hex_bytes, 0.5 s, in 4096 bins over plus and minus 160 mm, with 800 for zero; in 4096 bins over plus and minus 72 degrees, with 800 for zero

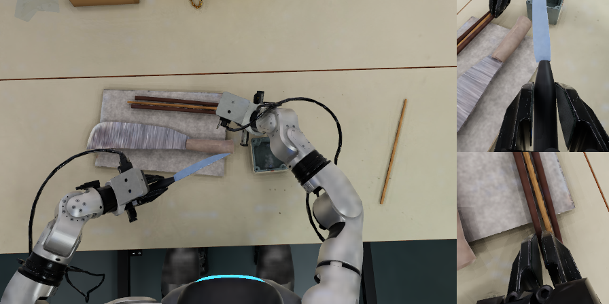R 16 823 232, -49 81 33, 9 -33 94, 6. L -134 755 70, 76 58 30, 37 -1 -93, 20. Camera 850, 0 98 18, 100 0 0

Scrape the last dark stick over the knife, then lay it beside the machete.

8178077FF7FE8067F9C3C800800800800800800FFF
